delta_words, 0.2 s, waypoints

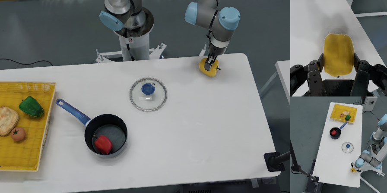R 288 971 643, 0 100 0, 54 0 84, 62. Camera 1020, -2 90 44, 100 2 0

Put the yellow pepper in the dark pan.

R up 10 cw 1 close 39
